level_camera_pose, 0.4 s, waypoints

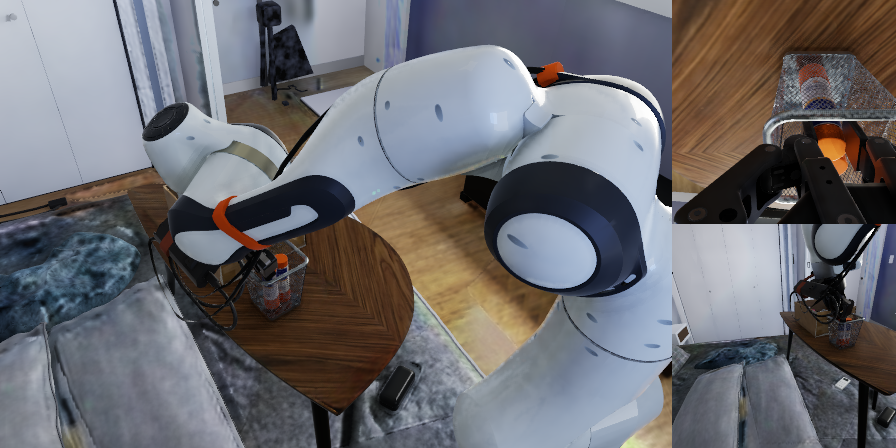R -118 636 678, 25 94 23, -64 -2 77, 25. Camera 739, 0 62 78, 100 -1 0
R470659419525594523436498577025

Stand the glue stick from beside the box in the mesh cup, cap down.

R470661419525594522436499577000
